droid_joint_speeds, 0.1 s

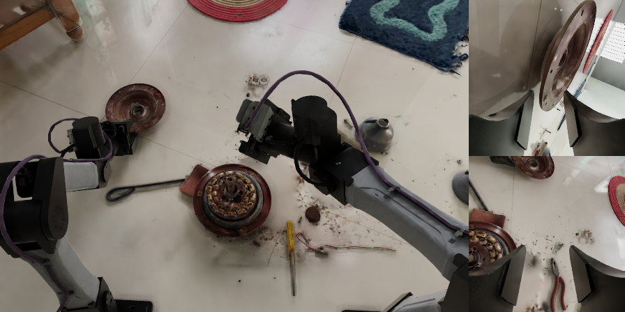R joints 37 91 67 2 -18 -33, 370 5 216, 53 77 -35, 83 -37 42, 59. L joints 9 110 46 31 5 -87, 474 334 36, 84 4 -54, 54 3 84, 41. Camera -30 12 850, 46 3 -88, 4 -100 -1

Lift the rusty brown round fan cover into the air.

[-0.06, 0.14, -0.19, 0.65, -0.30, -0.15, 0.31, -0.01, -0.01, -0.01, 0.00, -0.01, -0.01, 0.54]
